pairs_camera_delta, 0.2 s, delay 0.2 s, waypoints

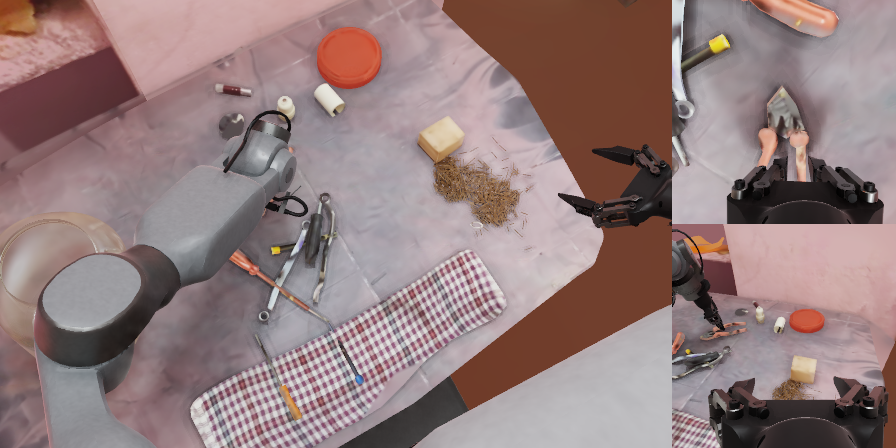R 348 -72 928, -64 -31 71, 64 -72 26, 89. L -144 -88 1188, -12 2 99, -94 -31 -11, 25. Camera 1110, 0 -33 -95

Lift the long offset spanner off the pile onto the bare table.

L: position x=+21 y=+5 z=-72 rotation rx=-4.1 ry=+1.3 rz=-2.8 grip=+2
